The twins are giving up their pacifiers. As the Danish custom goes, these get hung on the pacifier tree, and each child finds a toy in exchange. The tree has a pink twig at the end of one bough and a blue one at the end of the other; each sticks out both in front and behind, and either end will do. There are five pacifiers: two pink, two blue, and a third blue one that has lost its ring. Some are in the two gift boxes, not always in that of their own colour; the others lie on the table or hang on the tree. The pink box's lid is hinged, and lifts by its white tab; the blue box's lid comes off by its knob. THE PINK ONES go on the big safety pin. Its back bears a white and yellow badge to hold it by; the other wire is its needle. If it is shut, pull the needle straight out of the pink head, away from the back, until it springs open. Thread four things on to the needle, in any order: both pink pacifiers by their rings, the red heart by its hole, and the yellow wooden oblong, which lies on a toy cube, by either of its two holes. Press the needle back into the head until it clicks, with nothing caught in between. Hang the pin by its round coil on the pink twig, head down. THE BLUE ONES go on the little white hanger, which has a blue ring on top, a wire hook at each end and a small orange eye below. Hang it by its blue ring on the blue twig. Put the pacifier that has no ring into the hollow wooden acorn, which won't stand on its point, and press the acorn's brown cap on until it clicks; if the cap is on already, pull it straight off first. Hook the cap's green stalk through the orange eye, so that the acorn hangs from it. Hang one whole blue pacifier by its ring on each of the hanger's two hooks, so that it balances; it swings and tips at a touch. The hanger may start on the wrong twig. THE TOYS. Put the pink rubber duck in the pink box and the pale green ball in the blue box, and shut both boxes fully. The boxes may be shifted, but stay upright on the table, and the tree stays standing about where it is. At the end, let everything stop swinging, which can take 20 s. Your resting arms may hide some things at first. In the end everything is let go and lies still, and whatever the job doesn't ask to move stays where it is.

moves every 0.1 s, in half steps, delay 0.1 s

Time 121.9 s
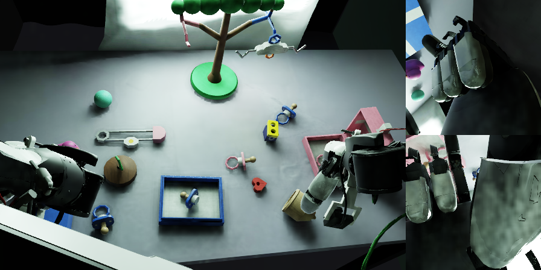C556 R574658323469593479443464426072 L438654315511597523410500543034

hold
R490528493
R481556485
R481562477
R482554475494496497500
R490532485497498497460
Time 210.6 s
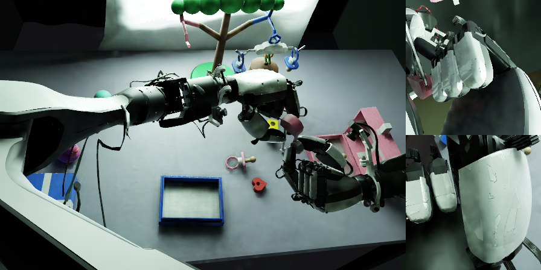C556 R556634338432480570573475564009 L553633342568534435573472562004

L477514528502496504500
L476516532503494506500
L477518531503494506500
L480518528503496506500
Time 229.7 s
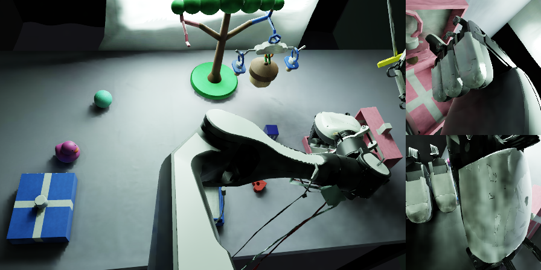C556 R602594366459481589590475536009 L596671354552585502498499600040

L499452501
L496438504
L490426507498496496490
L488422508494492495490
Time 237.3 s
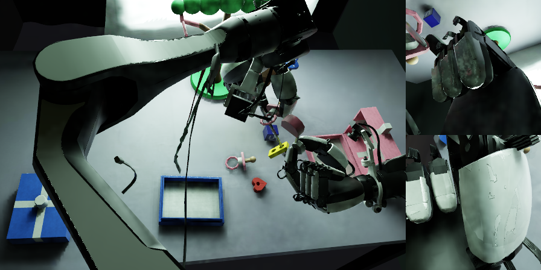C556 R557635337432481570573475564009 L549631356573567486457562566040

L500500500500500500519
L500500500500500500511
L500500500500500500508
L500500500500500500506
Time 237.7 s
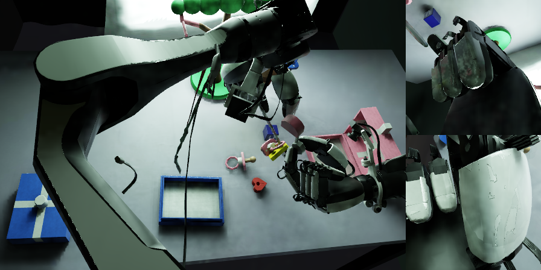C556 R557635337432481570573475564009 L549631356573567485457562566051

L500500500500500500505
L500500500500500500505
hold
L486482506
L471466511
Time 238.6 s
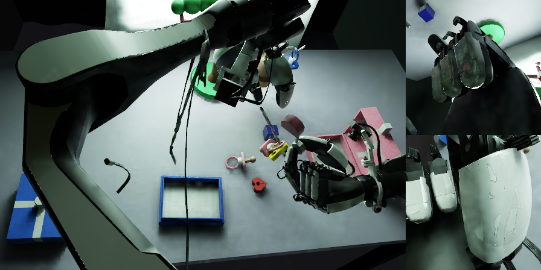C556 R557634337432481571573475564009 L544624358573567485458561567053

R505458447 L496498502
R508458447 L496516496509508503500
R511456447 L494532492517516502500
R509460449 L495536485516516501500
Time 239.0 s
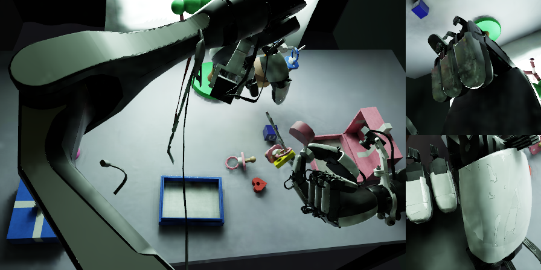C556 R557626327431479570573475564009 L542625359572568486459557571053

R507478471 L492544482519518504500
R505494491 L491552483524524506500
L493556475526528505500
R503502503 L493558472524526503500
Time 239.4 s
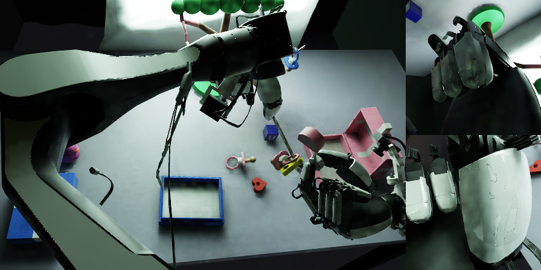C556 R558622322431480570572475564009 L541633357567573488468543584053

L492558473523526505500
L490558472524526506500
L492558473524528506500
L492562471523528505500
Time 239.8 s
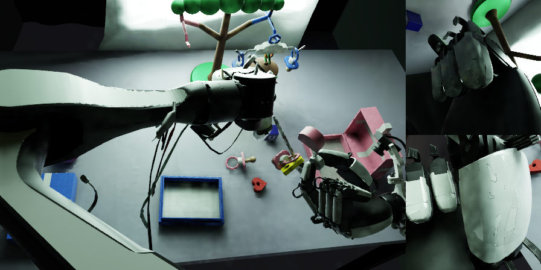C556 R558622322431480570572475564009 L540644355563578493483523596053

L492562473520526505500
L491556475517522508500
L492542479512514505500
L495534485506508503500
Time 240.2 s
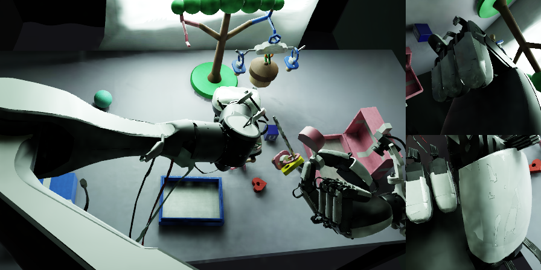C556 R558622322431481570572475564009 L539654352559581496499506600053

L500530492504506501500
L500526494
L501524496501504501500
L501520499
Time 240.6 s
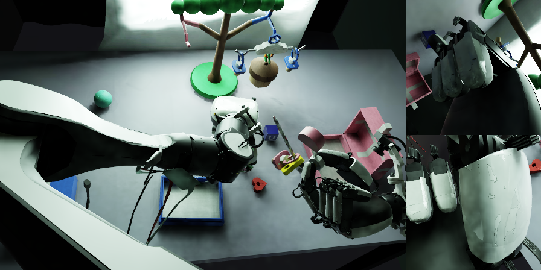C556 R558622322431481570572475564009 L539659350558581497503502600053

L501518499501502501500
L500518497504502501500
L500518497504504501500
L500514497
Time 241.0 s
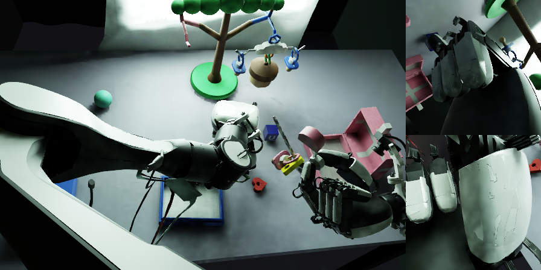C556 R558622322431481570572475564009 L540662350558582497505500600053

L500506500
hold
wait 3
L503522500
L507542501
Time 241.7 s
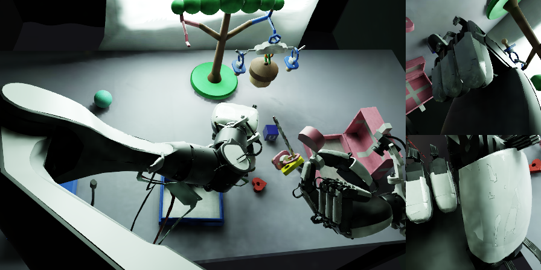C556 R558622322431481570572475564009 L540664350557582497506499600053

L508548497
L508542497
L507524498497500500460
L503510500497498500460
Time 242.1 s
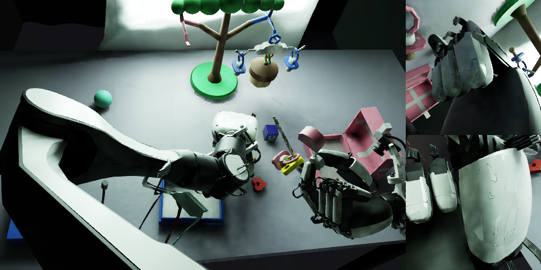C556 R558622322431481570572475564009 L541671350557582497506500600049

L501502501500500500460
L500500500500500500465
L500500500500500500465
L500500500500500500465
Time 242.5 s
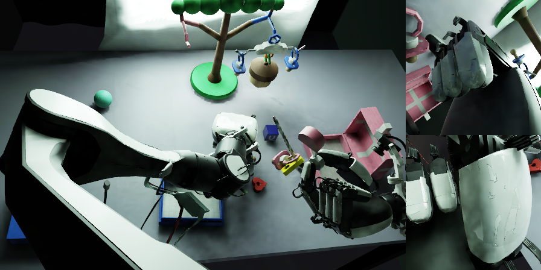C556 R558622322431481570572475564009 L541672350557582497506500600040

L491466497
L484434496499500501490
L474400490495506509490
L464384486492508514490
L462378479493512510490
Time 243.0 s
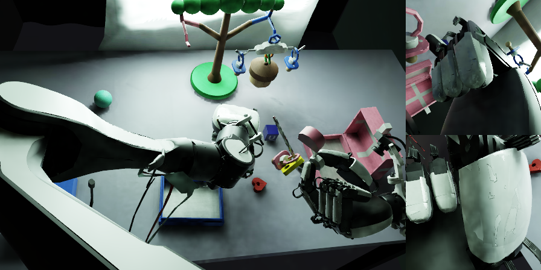C556 R558622322431481570572475564009 L538661346551585490508507599040

L461380475496514507490
L455384472499512501490
L452384475501510499490
L450384481507508493490
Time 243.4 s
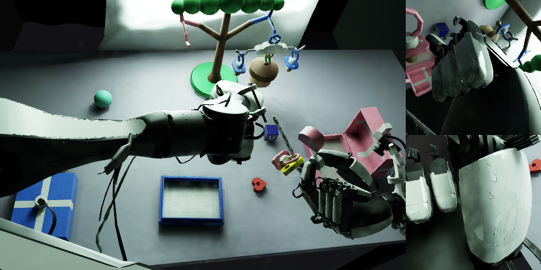C556 R558622322431481570572475564009 L531639340543588479519514597040

L453384486512508484490
L479394494515514481490
L503402503516518480490
L533420509514526483490
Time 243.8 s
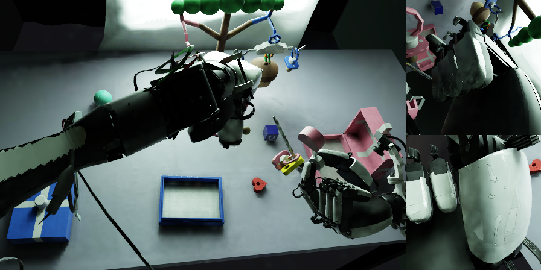C556 R558622322431481570572475564009 L526619336547585477532507594040

L550434514511532485490
L550454514510530493490
L547468511507524496490
L540480507504520498490
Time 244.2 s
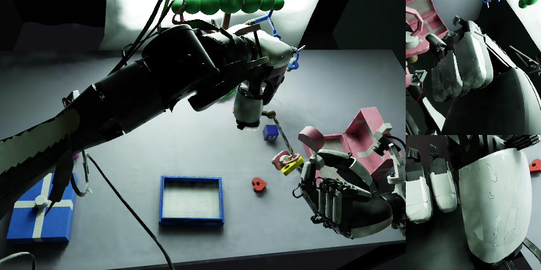C556 R558622322431481570572475564009 L535608337548583472553498585040

L533484506504518498490
L520490505503510500490
L516498501
L515504498500504500490
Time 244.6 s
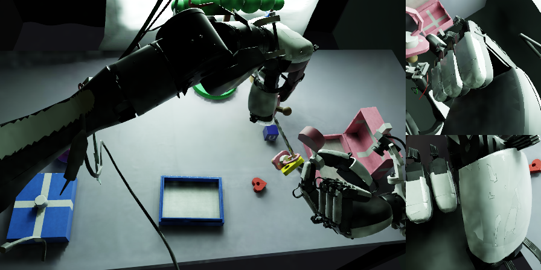C556 R558622322431481570572475564009 L539606338546583469559497581040

L515508495
L515508495
L514508497500502500490
L514508494501504499490
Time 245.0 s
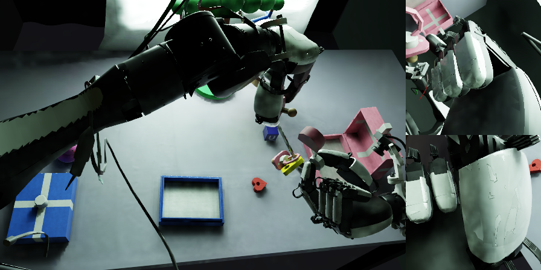C556 R558622322431481570572475564009 L542607337546583469560497580040

L510506495
L506504497
L503500497
hold
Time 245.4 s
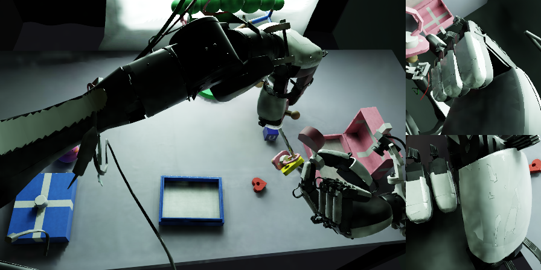C556 R558622322431481570572475564009 L543608337546583469561496579040

hold
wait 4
L508510497502500504490
L517520494504500507490
L522526485503502506490
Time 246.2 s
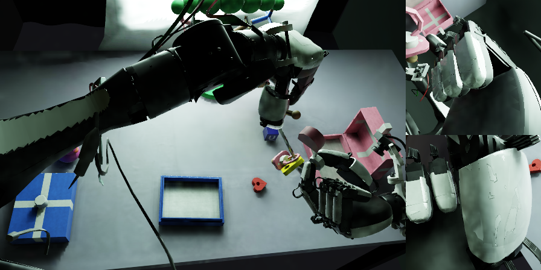C556 R558622322431481570572475564009 L544608337546584471560495580040

L523526481
L522526482
L521524487
L517520488
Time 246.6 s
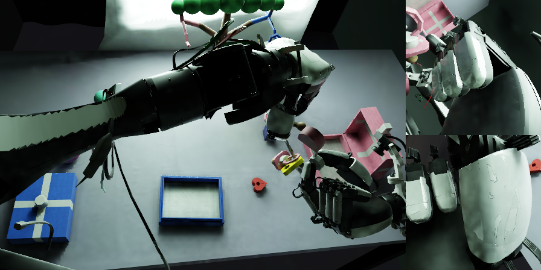C556 R558622322431481570572475564009 L547613335544585471560496580040

L511512491
L508510494
L508510494
L510512493
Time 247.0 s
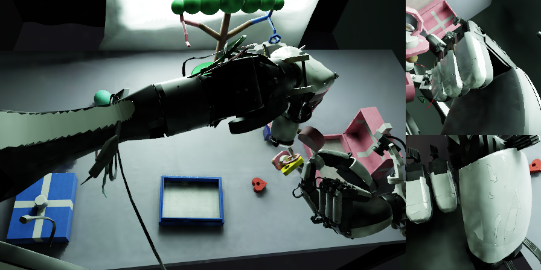C556 R558622322431481570572475564009 L549616334544585471561496579040

L510512493
L510514493
L508510494
L505506494
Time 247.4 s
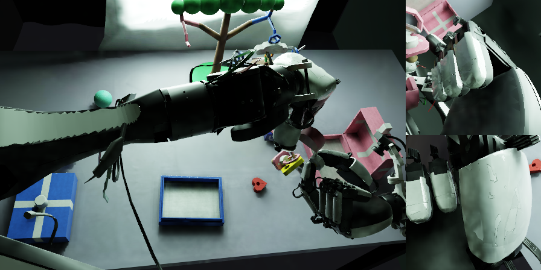C556 R558622322431481570572475564009 L551618333544585471561496579040

hold
hold
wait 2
L500500500500500500524
L500500500500500500524
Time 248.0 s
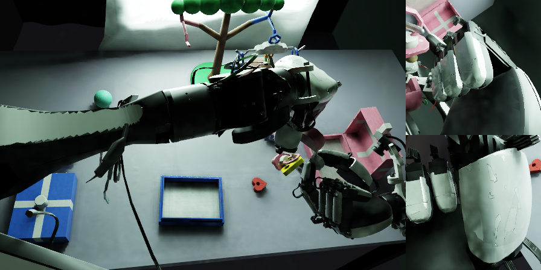C556 R558622322431481570572475564009 L551618333544585471561496579040

L500500500500500500517
L500500500500500500511
L500500500500500500508
L500500500500500500506
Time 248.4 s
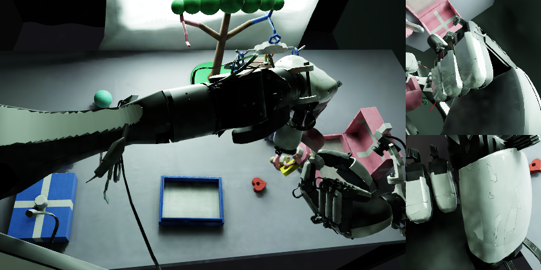C556 R558622322431481570572474564009 L551618333544585471561496579051

L500500500500500500505
hold
hold
L488482508
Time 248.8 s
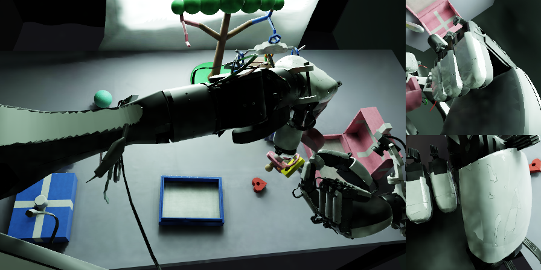C556 R558622323431481570572474564009 L551618333544585471561496579052

L476462514
L468448525
L462448533504494498500
R528512502 L473468524501494499500
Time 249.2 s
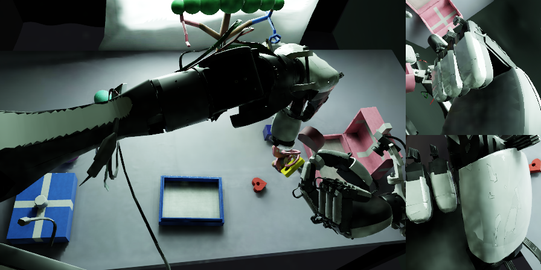C556 R558622322431481570572474564009 L548612333542585469564497577052

R554524504 L486486515
R550528505 L495498506
R538534527 L497500503
R530538547499498501496 L497500503
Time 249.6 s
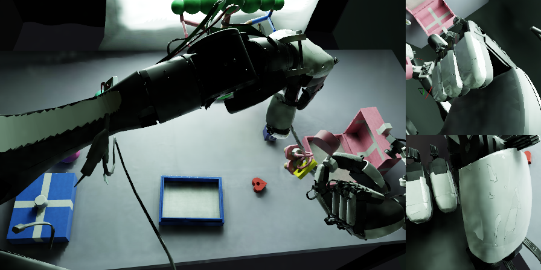C556 R566625323431481570572474564009 L546609335543585471562495578052

R523534549 L497500503
R519536556 L497522503502486504494
R516534562 L497542503500474508494
R513530556 L500550489498480511500
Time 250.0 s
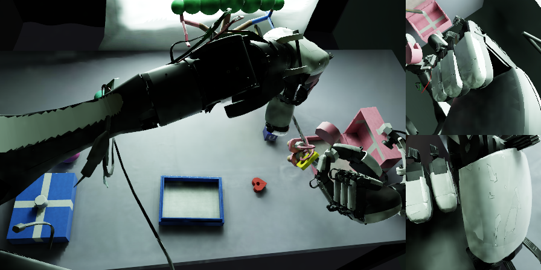C556 R571632333431481570572475565009 L545611338546586476554495584052

R507518534 L506560481498484511500
R499506510 L507570487500480511500
R494500500 L504572484498482511500
L506574481496482513500
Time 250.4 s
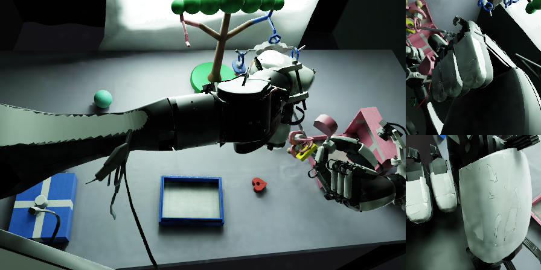C556 R572635339431481570572475564009 L545622338544588484539497592051

L508576486499478513500
L508572486498480511500
L511574485496482510500
L510572490499480510500
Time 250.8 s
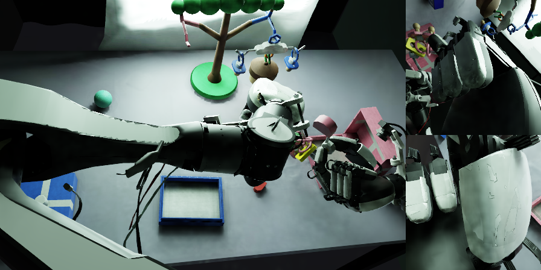C556 R572635339431480569572475565009 L545635337540591491524499597051

L508568491499480510500
L511544488497488506500
L512534492499494504500
L510532495500496503500
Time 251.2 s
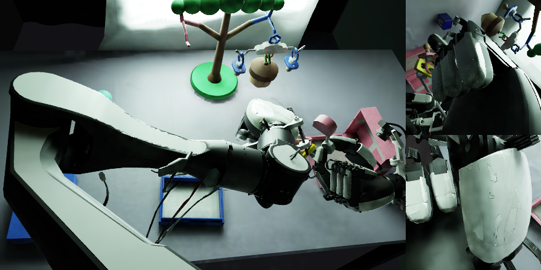C556 R572635339431480569572475565009 L545646336536593495512500599051

L506534497500494503500
L504530496
L506522497499498501500
L506520497499496501500
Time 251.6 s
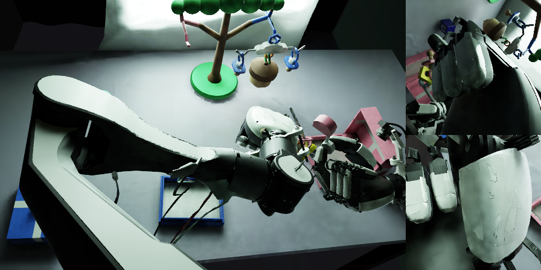C556 R572635339431480569572475565009 L546651336535594497508500600051

L504518498
L504518498499498501500
L503518497499498501500
L503512497
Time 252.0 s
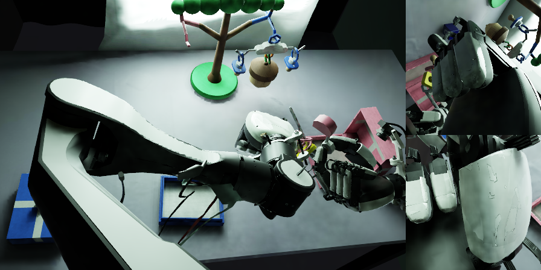C556 R572635339431480569572475565009 L546654336535594498506500600051

L503506497
hold
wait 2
L506530500
L508558500
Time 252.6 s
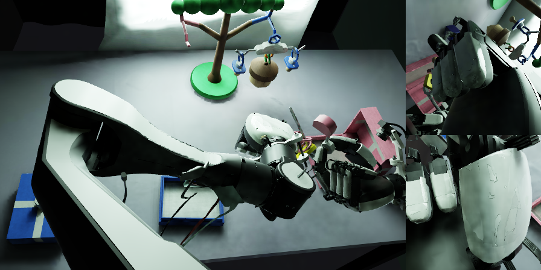C556 R572635339431480569572475565009 L547656336535594498505500600051

L505574494
L510574493
L510560495
L510550495
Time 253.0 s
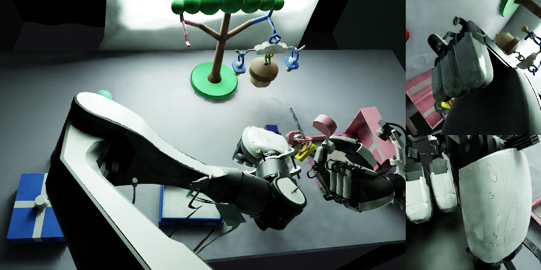C556 R572635339431480569572475565009 L547668336535594499505500600051

L507528496499500501460
L503512497500500500460
L503502497500502500464
L500502497499500501475
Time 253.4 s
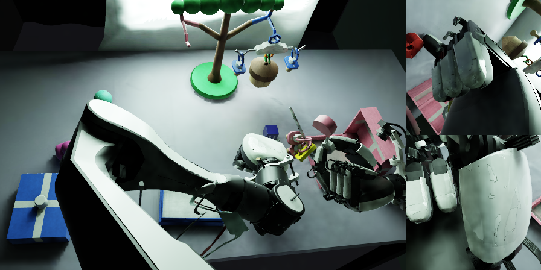C556 R572635339431480569572475565009 L549673336534594499505500600030

L500502497499500501475
L501502499500500500475
L497472500499500499490
L493442502
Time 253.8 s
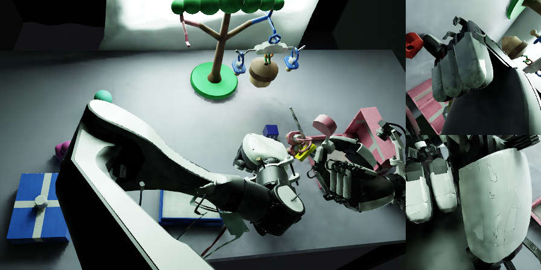C556 R572635339431480569572475565009 L549673335534594498505501600030

L492410520495500485490
L490390537492498473490
L479388549492496471490
L475390559492494471490
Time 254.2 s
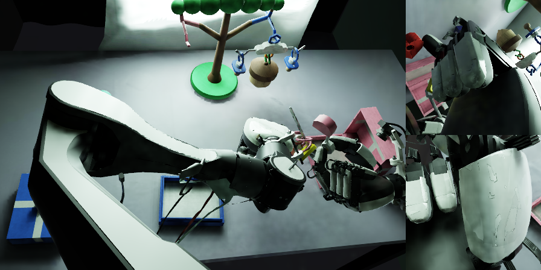C556 R572635339431480569572475565009 L549658337545589489506509599030

L474394560489494471490
L475392565492494471490
L478392567492492471490
L478394567490492469490
